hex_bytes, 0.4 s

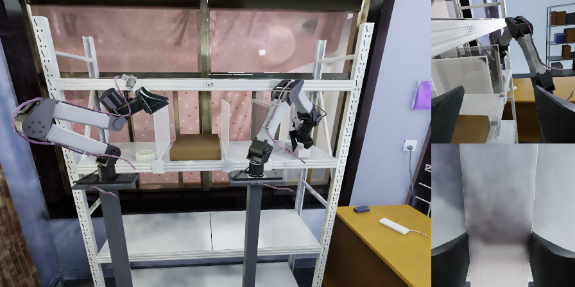R 490 376 1119, -4 84 54, 100 1 5, 62. L -219 71 880, 89 -44 14, 21 12 -97, 86. Camera 405, 0 29 96, 100 0 0

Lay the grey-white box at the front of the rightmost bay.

80980080881C8017EC00B800800800800800800006
